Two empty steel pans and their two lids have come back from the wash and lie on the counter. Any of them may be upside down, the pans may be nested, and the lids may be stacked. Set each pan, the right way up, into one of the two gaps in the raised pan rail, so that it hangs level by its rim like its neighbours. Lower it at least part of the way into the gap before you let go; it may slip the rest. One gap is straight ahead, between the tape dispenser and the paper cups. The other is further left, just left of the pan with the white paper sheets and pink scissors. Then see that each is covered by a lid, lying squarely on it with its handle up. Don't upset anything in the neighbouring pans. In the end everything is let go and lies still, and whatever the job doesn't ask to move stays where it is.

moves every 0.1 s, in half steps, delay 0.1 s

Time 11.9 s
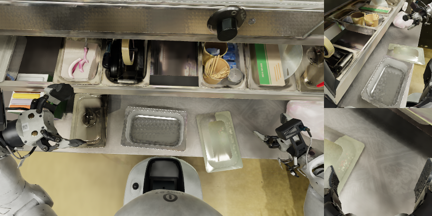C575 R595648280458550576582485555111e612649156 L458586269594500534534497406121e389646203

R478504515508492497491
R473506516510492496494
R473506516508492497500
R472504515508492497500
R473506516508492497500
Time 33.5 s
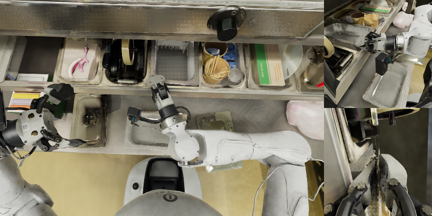C575 R487619310459503591512401509003e593627249 L458586269594500534534497406120e389646203

R500498500486500489507
R500490500484500488509
R499490499486498489500
R497492500486498489507
R497496500484498488500
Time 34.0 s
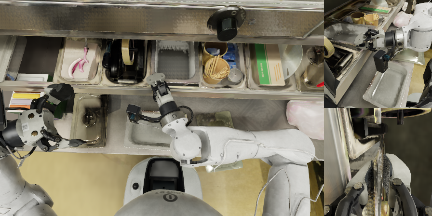C575 R487620310460521589501403523015e593623251 L458586269594500534534497406120e389646203

R497498500484498488505
R497498500487500487500
R499500501487500487505
R496502501484498488500
R497502503484498488506
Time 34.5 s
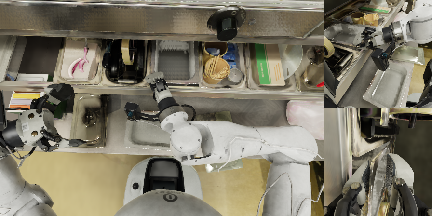C575 R487622310463538584490408537023e591618253 L458586269594500534534497406120e389646203

R497500503486498489500
R498500493491500494500e497468506
R498496484e501470504
R500500480
R500502483
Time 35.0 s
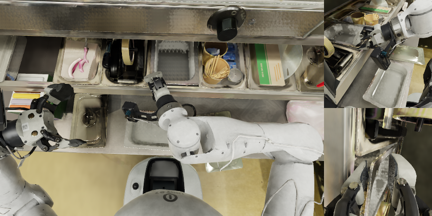C575 R487622308464545582486411543027e589612254 L458586269594500534534497406120e389646203

R500504483
R498502484e504472501
R497502483e504466501
R498498487
R498502487
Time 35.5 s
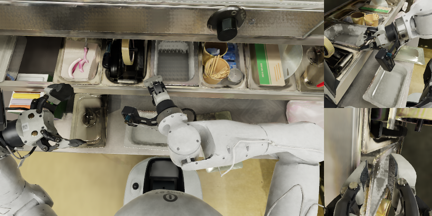C575 R486622305464545582486411543027e590608254 L458586269594500534534497406120e389646203

R500502489
R500502489e504468499
R498502490e504460499
R501498493
R501502490
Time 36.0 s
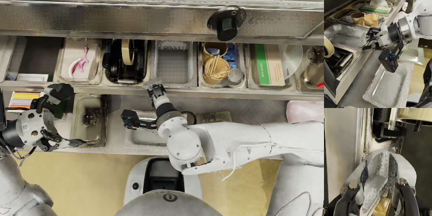C575 R486621303464545582486411543027e590603254 L458586269594500534534497406120e389646203

R501504490
R501504490e503468497
R500504489e503460497
R501502490
R501504490
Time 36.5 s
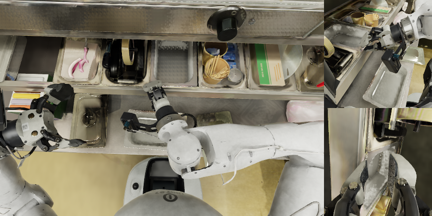C575 R486621301464545582486411543027e591599254 L458586269594500534534497406120e389646203

R501506493
R500506497e500476497
R500506497e500476497
hold
R500504497
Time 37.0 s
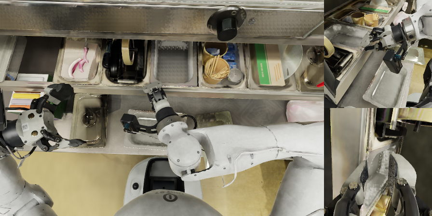C575 R487621300464545582485411543027e591596253 L458586269594500534534497406120e389646203

hold
hold
hold
hold
hold
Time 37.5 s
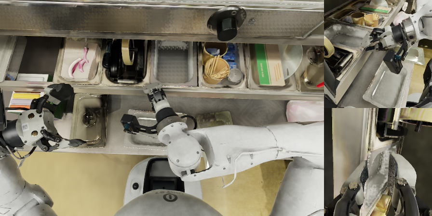C575 R486622300464546582485411543027e592595253 L458586269594500534534497406120e389646203

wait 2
R504500501499498499500e511498494
R521498501496492499500e536494482
R542494499489484500500e573490462
R561488489486480503500e598488442
R567482473482478507500e608490423
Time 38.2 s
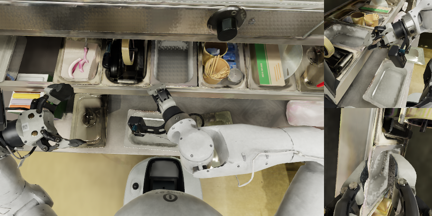C575 R492622297455552573480415548027e603594246 L458586269594500534534497406120e389646203

R567480454479476510500e607494409
R563474441480476514500e599500401
R553472434482478516500e582506404
R541476440485482516500e559510418
R525482463492490511500e534508447
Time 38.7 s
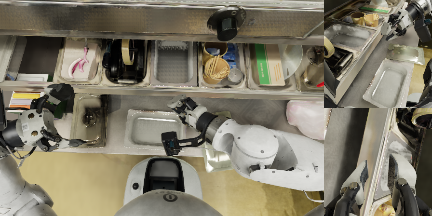C575 R505617281434557550477422559027e623594227 L458586269594500534534497406120e389646203

R513490487e514504477
R504496499
hold
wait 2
R507502498497500500500e504502493
R520508494492498506500e515512476
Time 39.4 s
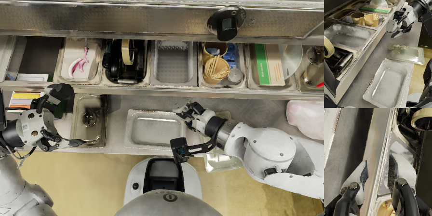C575 R507616279432556547478423560027e628596219 L458586269594500534534497406120e389646203

R537514488482498516500e527524449
R553522482472500523500e535534423
R565524473467500529500e537540402
R572516463464500537500e532544383
R577504458464502543500e523542369
